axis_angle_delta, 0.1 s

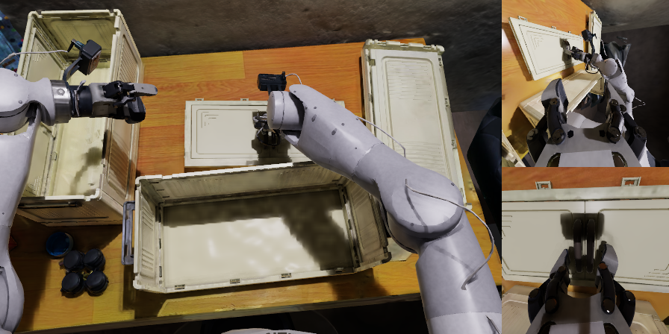R 615 -71 49, 34 12 -93, -4 -99 -15, 41. L 575 187 301, 25 -84 -48, -2 -50 87, 70. Camera 172 19 938, 35 -3 -94, -9 -100 0

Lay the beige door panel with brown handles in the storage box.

right position: 0.2 -0.9 3.2; rotation: 1.00 -0.07 -0.01 7.1; gripper: 0.0
left position: 0.3 -1.8 -1.9; rotation: -0.83 0.12 0.55 0.8; gripper: 6.9
